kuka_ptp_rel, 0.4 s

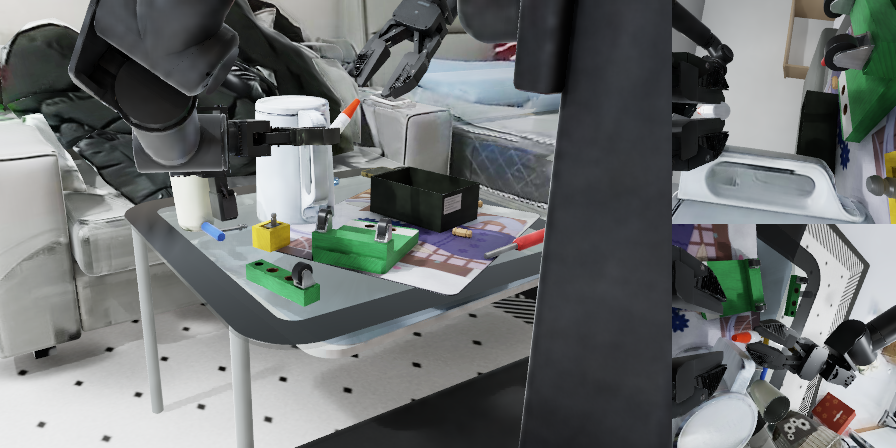R joints -27 -55 43 -129 -5 27 59, 343 -48 257, 0 68 -74, 93 27 25, 43. L joints -17 35 -41 -72 -143 18 72, 346 42 184, -9 -99 -5, 99 -8 -14, 15. Camera -527 573 387, 80 -50 -33, -53 -85 0

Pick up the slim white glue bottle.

R: GRIP(43.8)
L: PTP_REL {A1 -0.67, A2 -3.29, A3 -0.09, A4 4.67, A5 -0.03, A6 4.05, A7 2.39}
L: GRIP(0.0)
